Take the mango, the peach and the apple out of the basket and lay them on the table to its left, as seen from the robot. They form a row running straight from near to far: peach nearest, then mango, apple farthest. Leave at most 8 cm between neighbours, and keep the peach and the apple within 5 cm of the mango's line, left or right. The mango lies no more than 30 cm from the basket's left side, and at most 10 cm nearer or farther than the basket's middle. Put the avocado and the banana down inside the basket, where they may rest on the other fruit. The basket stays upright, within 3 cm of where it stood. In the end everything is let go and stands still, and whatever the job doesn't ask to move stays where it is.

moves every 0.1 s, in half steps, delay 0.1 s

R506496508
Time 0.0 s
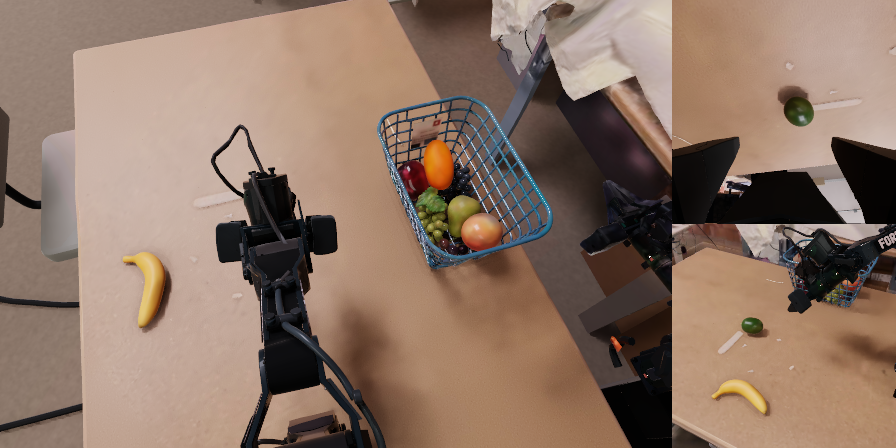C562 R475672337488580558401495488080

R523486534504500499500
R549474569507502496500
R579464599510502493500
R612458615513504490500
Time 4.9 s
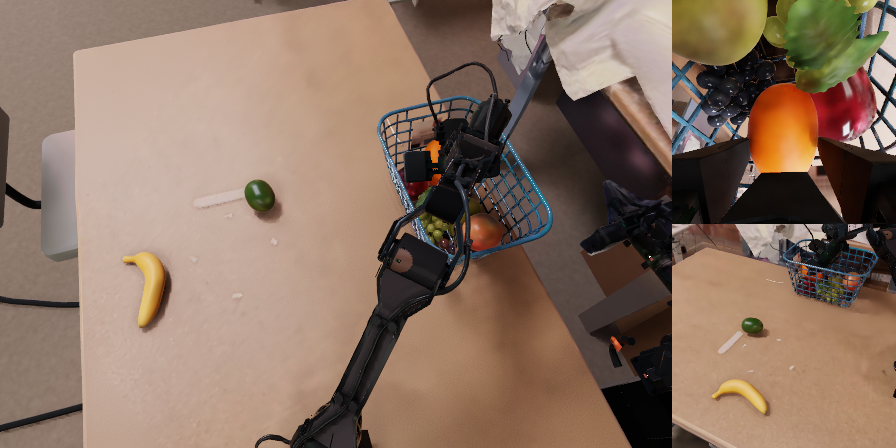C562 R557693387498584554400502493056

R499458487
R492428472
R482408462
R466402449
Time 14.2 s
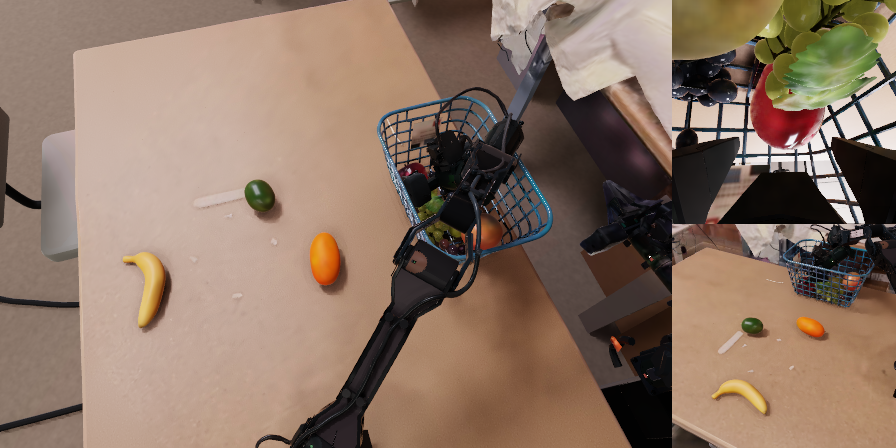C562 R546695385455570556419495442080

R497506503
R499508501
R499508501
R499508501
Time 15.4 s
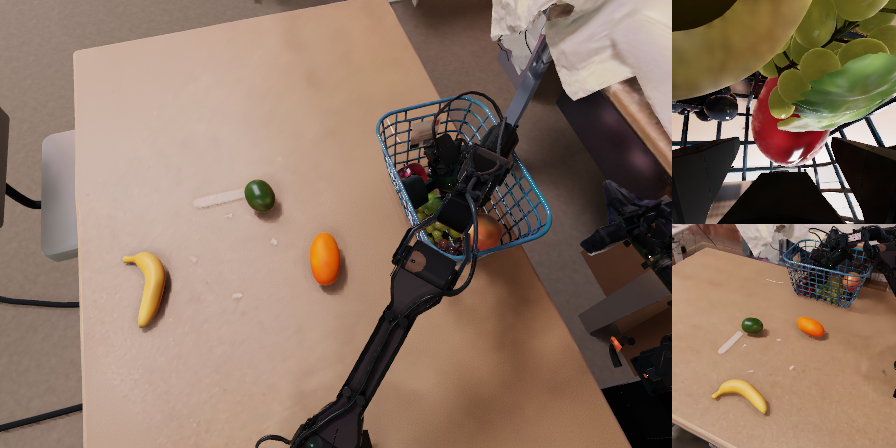C562 R545699386455570556419495441080

R497504500
hold
hold
hold
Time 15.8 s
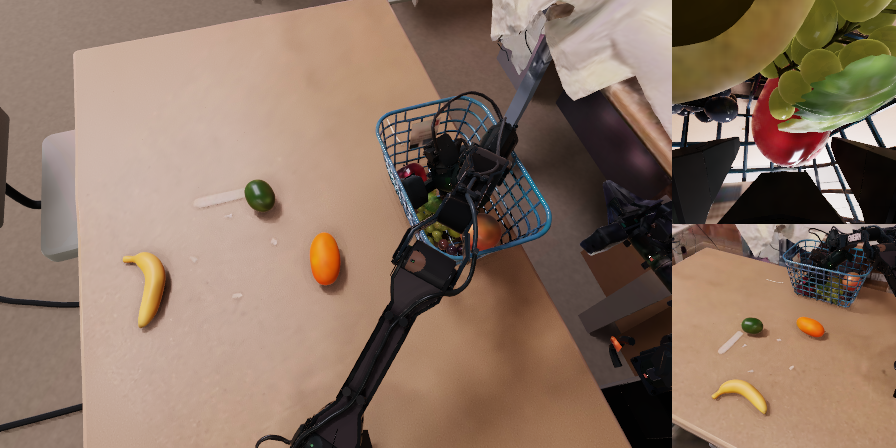C562 R545699386455570556419495441080

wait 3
R499502499499500501460
R499500499499500501460
R500502500500500500460
R503500500500500500460
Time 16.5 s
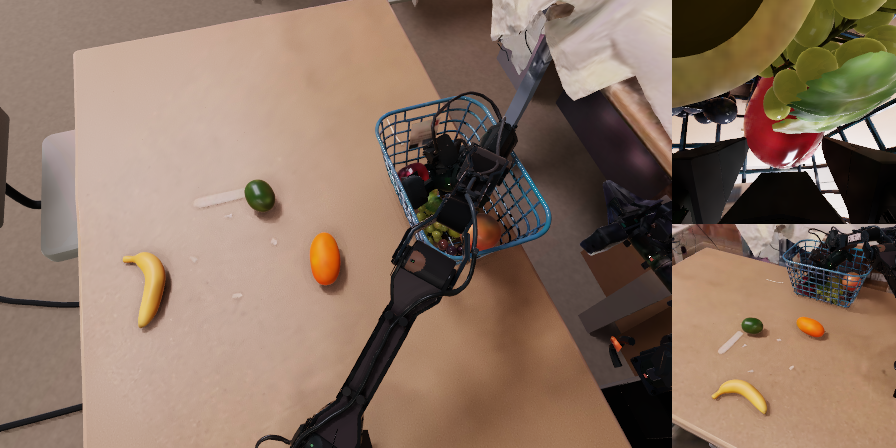C562 R544699386454570555419494441063

R499500499500500500460
R500498500500500500460
R503482497
R504460499500502500490
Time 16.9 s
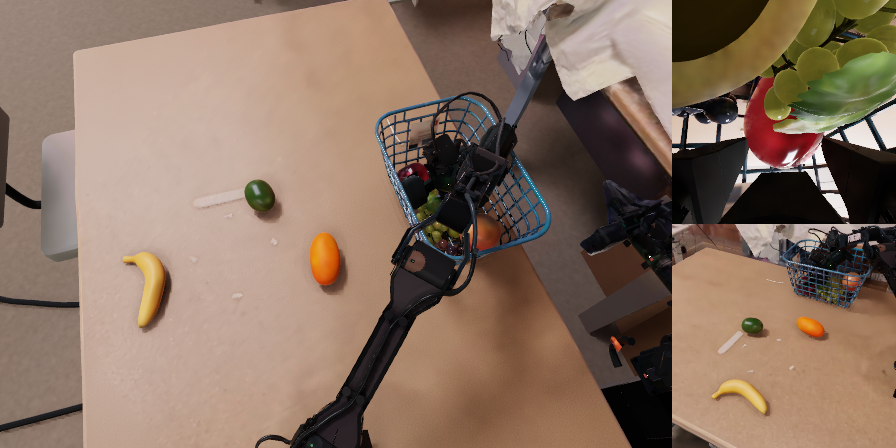C562 R544699386454570555419493441063

R504428496501504501490
R503404494503506503490
R497392494506508503490
R489388494507508501490
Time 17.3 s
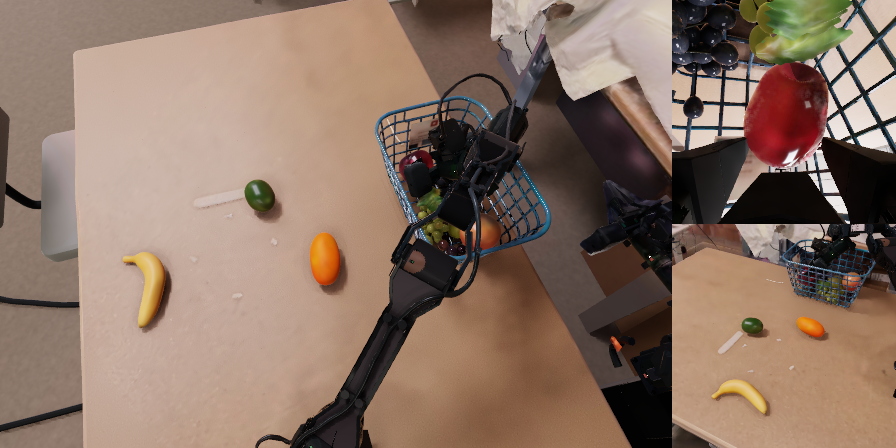C562 R544682385455568558418494444063

R475392497507510501490
R463392500508510500490
R448402499510510499490
R438408500511508497490
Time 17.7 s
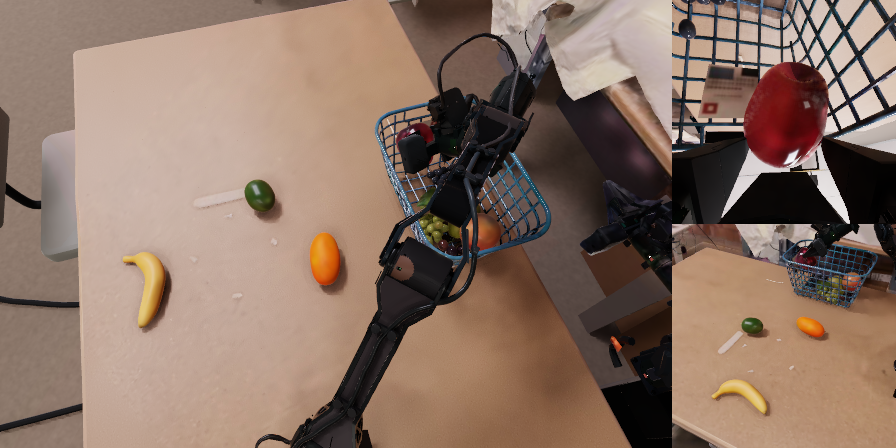C562 R538661385459565564414497449063

R426418497513508499490
R421422497513510496490
R415430494514510494490
R412434494514510494490
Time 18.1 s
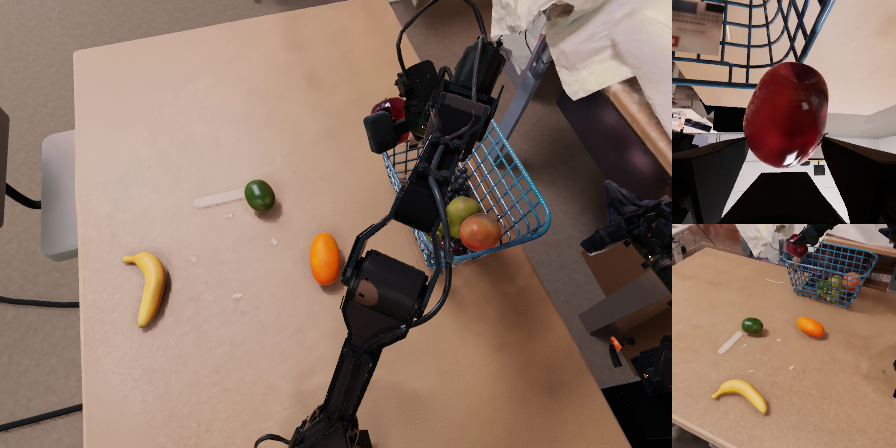C562 R524647385465561571411502454063

R409434491514508494490
R410436489514508494490
R411436484516508493490
R410440483514508492490
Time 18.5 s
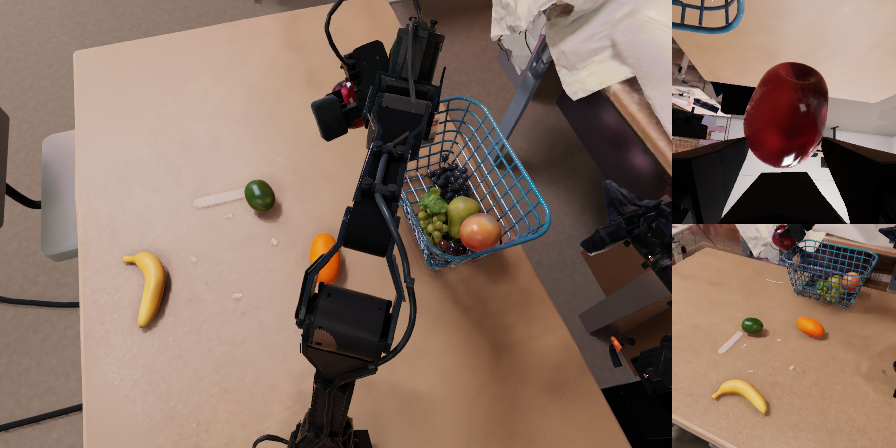C562 R503633383472555579409512460063

R424448483511508494490
R438456486510506496490
R469474491506504497490
R492488497
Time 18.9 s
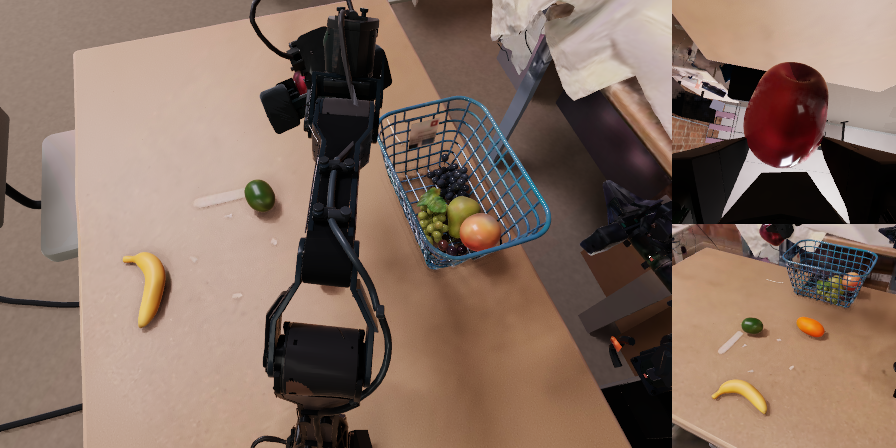C562 R490625381478551583408518464063

hold
hold
hold
hold
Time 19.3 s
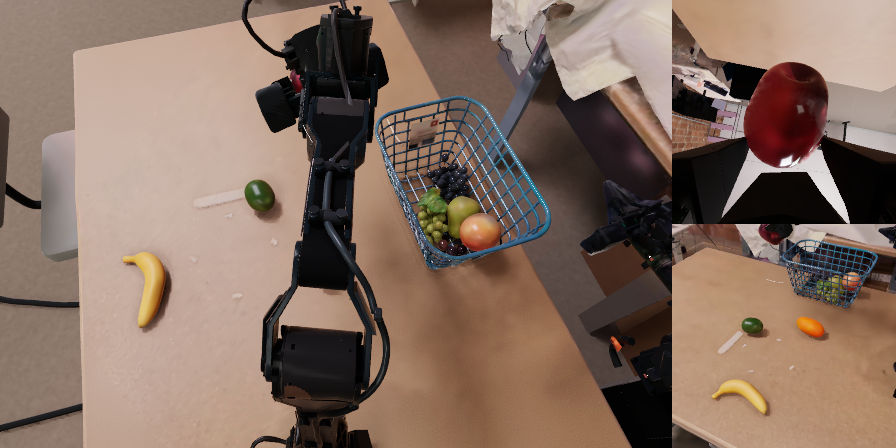C562 R491625381478551583408518465062

R500532506496496501490
R497618514484490501490
R493722510470482501490
R490790484460476506490
R487792448460474511490
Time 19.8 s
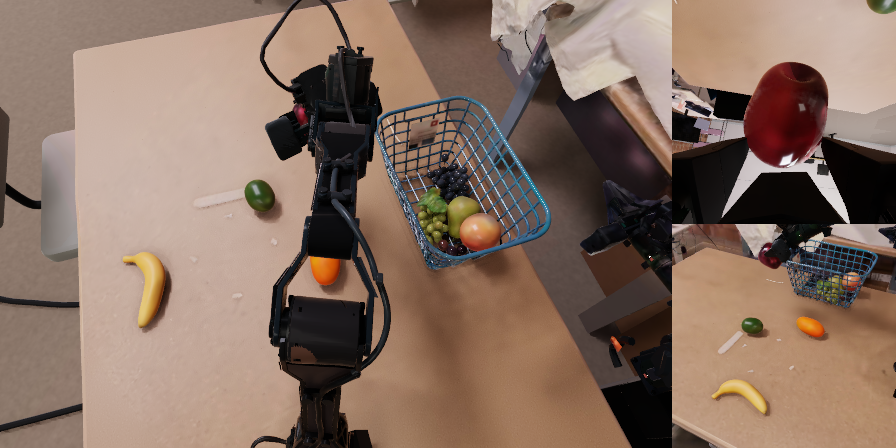C562 R490662381468564570412509453062

R485740425467478513490
R486652438480486508490
R494560472492494503490
R500510494
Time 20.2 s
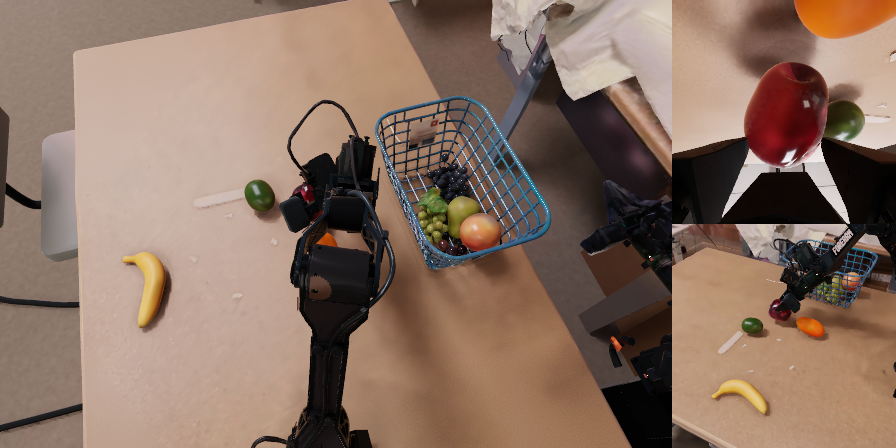C562 R487695370457571556418495444062

R501498501
hold
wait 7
R500512500
R500522500
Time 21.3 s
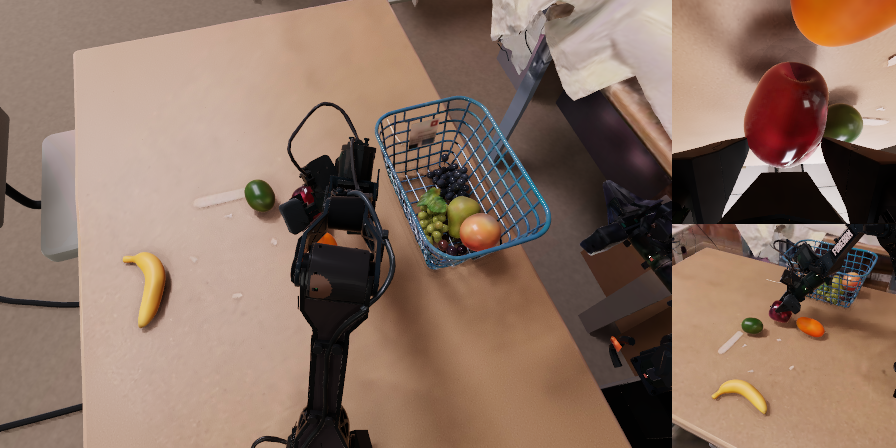C562 R487695370457571555418495443062

R500522500
R500520500
R501508501500500500519
R500502500500500500519
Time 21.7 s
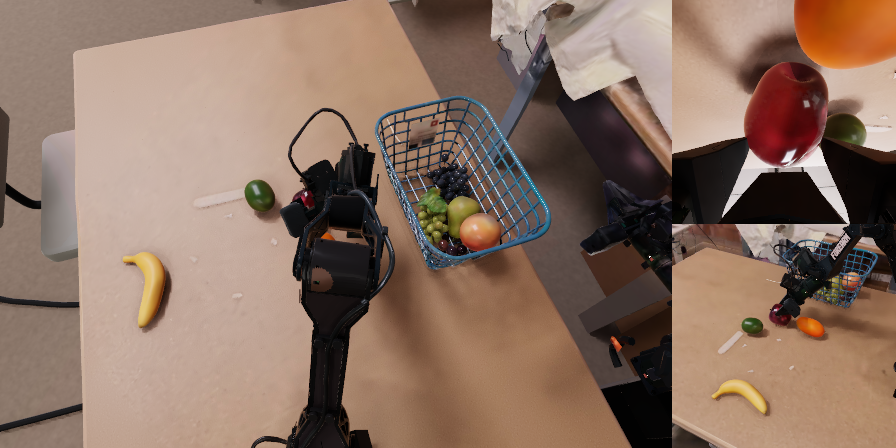C562 R487699370457571555418495443063

R500502500500500500516
hold
hold
hold
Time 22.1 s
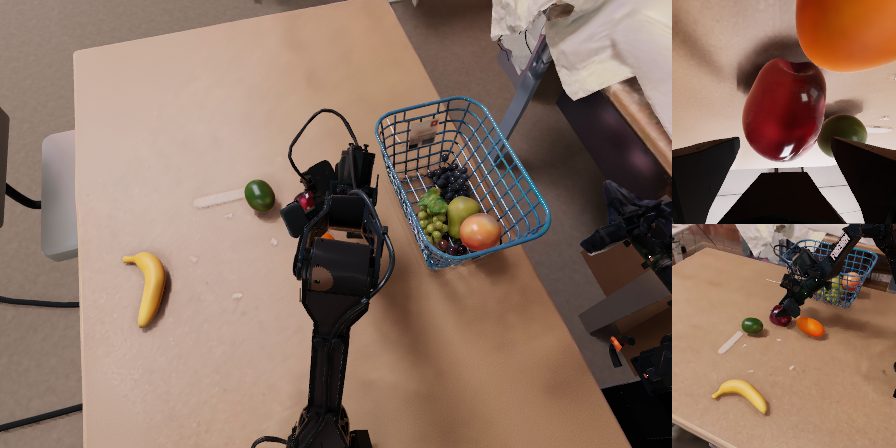C562 R487699370457571555418495443079

hold
R492490503497502497500
R483478506493502493500
R467464516487504487500
R459456521482504484500
R453456524479504482500
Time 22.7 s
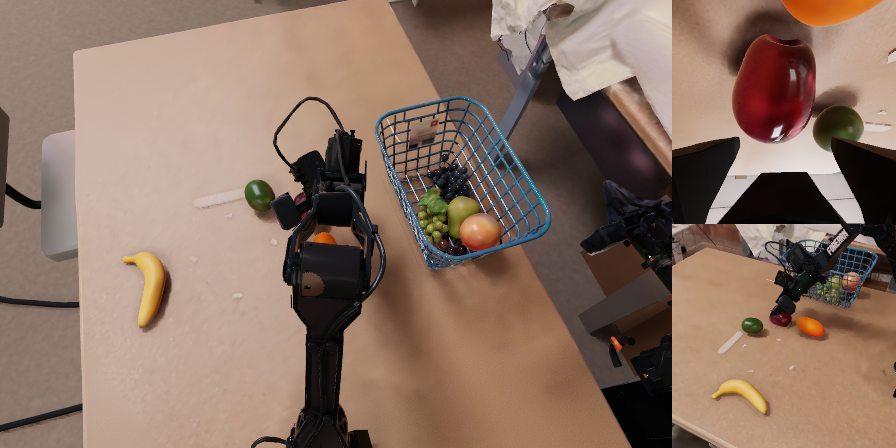C562 R481694372464579550417497445079

R455460523475504480500
R462468518475504480500
R465474516475502480500
R477482511479502484500
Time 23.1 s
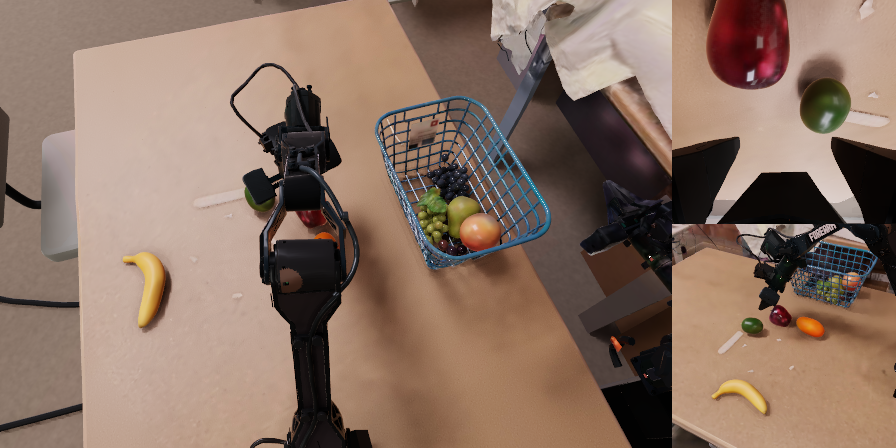C562 R473687377476591535416499446079

R484484507483502486500
R493492504490502493500
R497498503
hold
